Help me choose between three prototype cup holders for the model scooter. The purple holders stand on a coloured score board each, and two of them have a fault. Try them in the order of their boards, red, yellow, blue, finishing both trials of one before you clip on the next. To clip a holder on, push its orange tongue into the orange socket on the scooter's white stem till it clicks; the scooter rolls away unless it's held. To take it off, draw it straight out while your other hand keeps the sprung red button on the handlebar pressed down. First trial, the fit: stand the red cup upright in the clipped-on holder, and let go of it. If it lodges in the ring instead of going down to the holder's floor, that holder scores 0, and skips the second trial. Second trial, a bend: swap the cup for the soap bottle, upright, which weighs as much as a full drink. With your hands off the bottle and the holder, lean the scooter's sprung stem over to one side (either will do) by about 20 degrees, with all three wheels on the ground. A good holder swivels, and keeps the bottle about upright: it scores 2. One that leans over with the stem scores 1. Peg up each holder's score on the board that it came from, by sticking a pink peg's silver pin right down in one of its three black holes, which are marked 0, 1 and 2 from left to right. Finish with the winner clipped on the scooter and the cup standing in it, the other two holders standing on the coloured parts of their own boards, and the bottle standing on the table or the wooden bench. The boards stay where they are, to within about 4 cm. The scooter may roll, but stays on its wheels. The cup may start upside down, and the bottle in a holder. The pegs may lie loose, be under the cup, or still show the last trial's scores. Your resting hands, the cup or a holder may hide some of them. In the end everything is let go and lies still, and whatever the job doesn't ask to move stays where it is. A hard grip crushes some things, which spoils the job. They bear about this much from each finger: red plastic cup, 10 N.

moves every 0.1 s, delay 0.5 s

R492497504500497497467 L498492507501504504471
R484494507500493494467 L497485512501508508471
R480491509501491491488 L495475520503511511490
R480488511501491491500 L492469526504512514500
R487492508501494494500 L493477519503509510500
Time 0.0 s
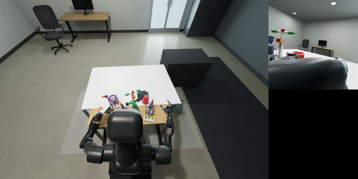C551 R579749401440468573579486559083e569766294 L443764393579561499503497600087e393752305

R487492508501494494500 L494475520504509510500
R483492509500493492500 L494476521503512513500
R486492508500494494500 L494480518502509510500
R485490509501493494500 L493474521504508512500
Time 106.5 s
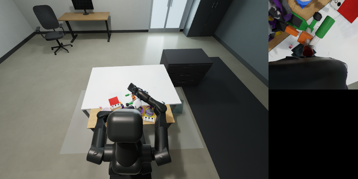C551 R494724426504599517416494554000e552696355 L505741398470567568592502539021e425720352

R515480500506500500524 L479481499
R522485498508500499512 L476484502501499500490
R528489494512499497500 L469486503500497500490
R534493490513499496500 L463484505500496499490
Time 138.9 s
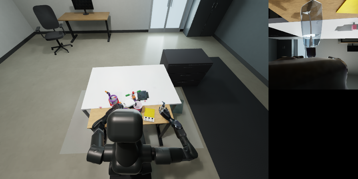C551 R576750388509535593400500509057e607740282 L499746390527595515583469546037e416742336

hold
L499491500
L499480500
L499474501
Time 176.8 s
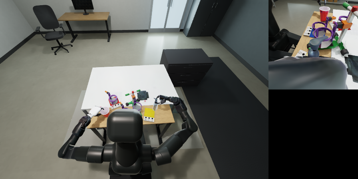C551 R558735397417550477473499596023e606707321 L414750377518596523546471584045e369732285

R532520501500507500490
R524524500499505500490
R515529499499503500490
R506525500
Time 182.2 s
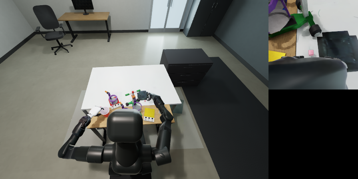C551 R537768430434575501501500600047e568719346 L414750377518596523546471584045e369732285

hold
hold
R496508499501500499492
R493514497500499499492
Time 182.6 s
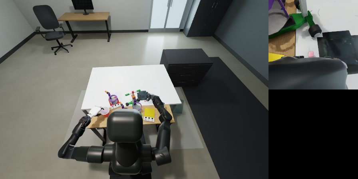C551 R536770430434576501502501600047e566720347 L414750377518596523546471584045e369732285

R492516496
R494513496
R496511497
R497510499
R497510498
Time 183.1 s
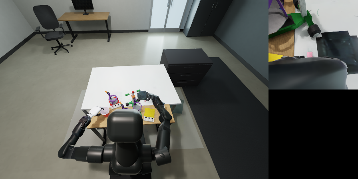C551 R534771431435576501501499600039e566721347 L414750377518596523546471584045e369732285

R497510498
R497510498
R497509498
R497507498
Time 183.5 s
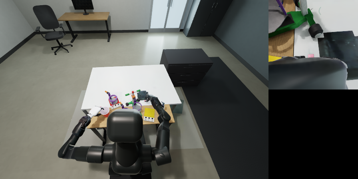C551 R533775430435576501501500600039e564722346 L414750377518596523546471584045e369732285

R498504499
R500503499
hold
hold
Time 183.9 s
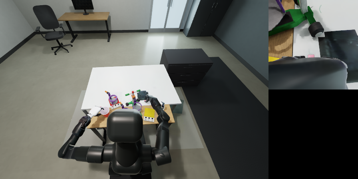C551 R532777430435576501501500600039e563723346 L414750377518596523546471584045e369732285

hold
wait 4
R500500500500500500470
R500500500501500500470
R500500500501500500493
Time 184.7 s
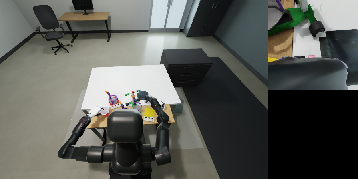C551 R532778430435576501501500600039e562724346 L414750377518596523546471584045e369732285

hold
hold
hold
R501493500
R501486501
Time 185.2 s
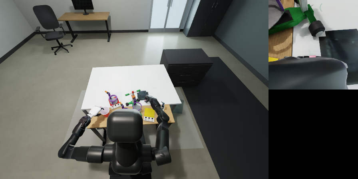C551 R531778430435576501501499600012e562724346 L414750377518596523546471584045e369732285

R501481502
R501480502
R501485502
R501491502
R501495502
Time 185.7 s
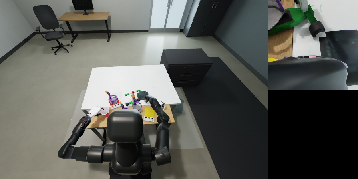C551 R532778429435576501501500600012e563724346 L414750377518596523546471584045e369732285

R500496501
R499496501
R500497501
R500498501
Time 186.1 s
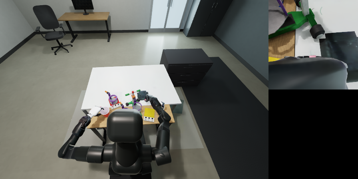C551 R532774429436577501501499600012e565723346 L414750377518596523546471584045e369732285

hold
hold
hold
hold
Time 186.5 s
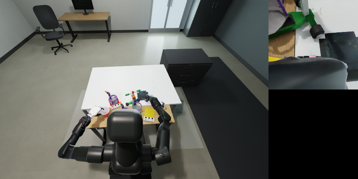C551 R532773429436577501501499600012e565722346 L414750377518596523546471584045e369732285

R504500487499496500500
R508499475499492500500
R515499467500489500500
R521504463500489499500
R521505464499490499500
R519504463499490499500
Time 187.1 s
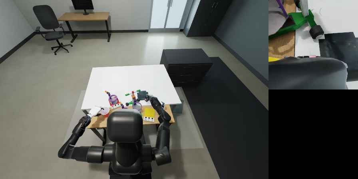C551 R531771427435576499497499600012e570723344 L414750377518596523546471584045e369732285

R518503462499489499500
R518503462499489499500
R519504463500491499500e528507473
R519504462500493499500e527508471
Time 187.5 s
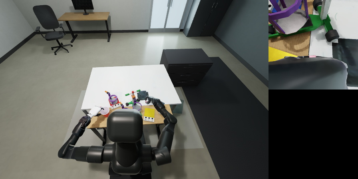C551 R534770416436576490483499599012e580723338 L414750377518596523546471584045e369732285

R516505462499493500500
R517506461499494499500
R517505463499496499500
R516504466
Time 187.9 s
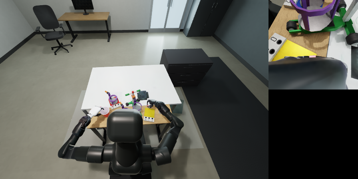C551 R539769400439576480467499594012e592724328 L414750377518596523546471584045e369732285

R512504478499499499500
R510504481
R507502483500499500500e509505483
R507502483e508506483
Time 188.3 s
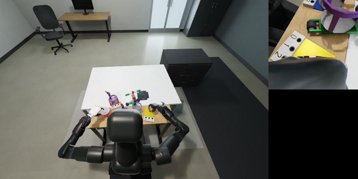C551 R542770388441576474460499591012e599725321 L414750377518596523546471584045e369732285

R506504485
R505505486500499500500
R505503490
R505502491
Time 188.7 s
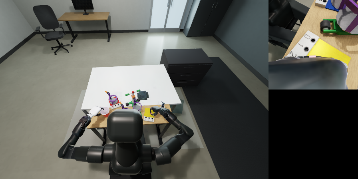C551 R545770380441576473458500591012e604724314 L414750377518596523546471584045e369732285

R504501492
R503501493
R503501494500499500500
R502501497
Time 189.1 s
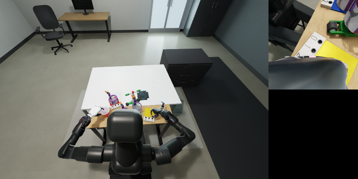C551 R547771375442576472457501590012e607725309 L414750377518596523546471584045e369732285

Re499505497
Re499505497
hold
R498502498
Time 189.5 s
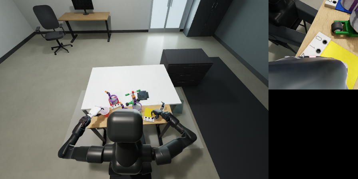C551 R548771372442576471456501590012e608725307 L414750377518596523546471584045e369732285

R498501499
hold
hold
hold
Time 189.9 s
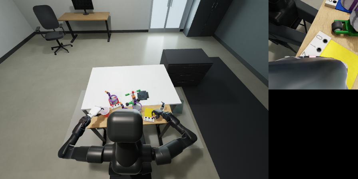C551 R549771372442576472457500590012e608725306 L414750377518596523546471584045e369732285

hold
hold
R499503499
R498507498
R498510498
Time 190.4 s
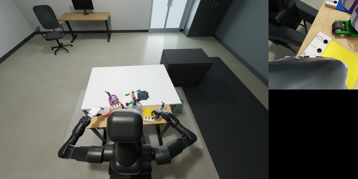C551 R548771372442576472456500590012e608726306 L414750377518596523546471584045e369732285

R499510499
R500509500
R500506500
R500506500e497509497
R500507501e496510496
R499510499
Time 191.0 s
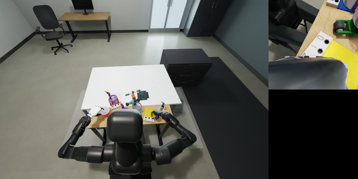C551 R547774371442576471455500590012e607727306 L414750377518596523546471584045e369732285

R499508499
R499504499
hold
hold
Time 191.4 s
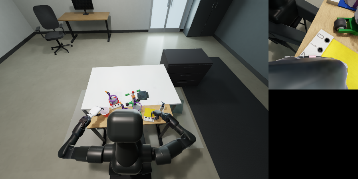C551 R548776372442577472456500590012e607729305 L414750377518596523546471584045e369732285

hold
R500502500
R500502500
R500502500500501500530
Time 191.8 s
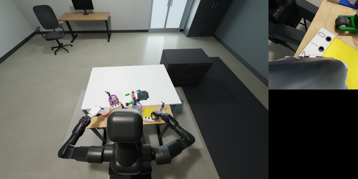C551 R548778371442576471456500590012e606731305 L414750377518596523546471584045e369732285

R500501500500501500530
R500501500500500500515
R501500501501500500505
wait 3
R503489504
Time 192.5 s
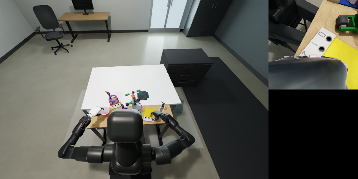C551 R548778371442576471456500590032e606731304 L414750377518596523546471584045e369732285

R506479507
R509474508
R509471510
R506481506
R503491504e500499501
R502497501e498503500
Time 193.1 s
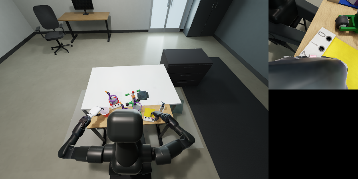C551 R548777371442576471456501590032e606730305 L414750377518596523546471584045e369732285

hold
hold
hold
hold
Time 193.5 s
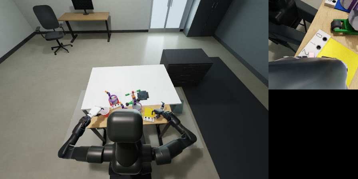C551 R551769374442576472456500590032e608727306 L414750377518596523546471584045e369732285

hold
hold
hold
R497491501502498499500 L509495506500502501460
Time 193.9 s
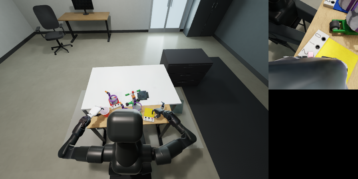C551 R551769374442577472457499590032e607727306 L414750377518596523546471584046e369732285

R495482502505497498500 L518490512499504502460
R490481507511494497523 L525485517499505502476
R488483511516491495523 L527482519500505501500
R485486511517490495512 L528482519499505501500
